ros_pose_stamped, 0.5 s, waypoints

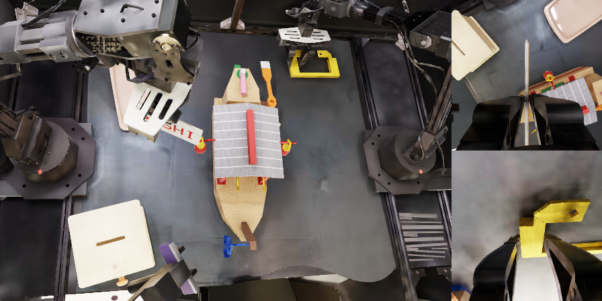R 312 -195 16, -27 -2 -96, 5 -100 0, 26. L -37 191 370, 1 1 -100, 91 -41 1, 3. Camera -255 197 861, 31 -18 -93, -4 -98 18
right_pose: {position: {x: 0.3118, y: -0.1951, z: 0.0162}, orientation: {x: 0.991, y: 0.023, z: -0.135, w: 0.006}}
right_gripper: {position: 0.0258}
left_pose: {position: {x: -0.0371, y: 0.1910, z: 0.3699}, orientation: {x: -0.839, y: -0.545, z: -0.010, w: 0.002}}
left_gripper: {position: 0.0032}

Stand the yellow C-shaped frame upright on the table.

right_pose: {position: {x: 0.2972, y: -0.2042, z: 0.0706}, orientation: {x: 1.000, y: 0.017, z: 0.007, w: -0.001}}
right_gripper: {position: 0.0000}
left_pose: {position: {x: -0.0371, y: 0.1909, z: 0.3701}, orientation: {x: -0.839, y: -0.545, z: -0.009, w: 0.002}}
left_gripper: {position: 0.0000}
